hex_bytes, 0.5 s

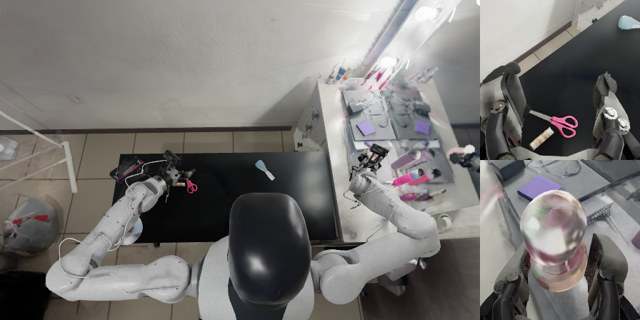R 645 1109 459, 46 35 82, 87 0 -49, 59. L -236 1027 369, 56 47 69, 78 0 -63, 70. Camera 1259, 0 93 36, 100 0 0

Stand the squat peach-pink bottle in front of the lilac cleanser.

674BC49FD67575B8BFD968008008008008008006A3
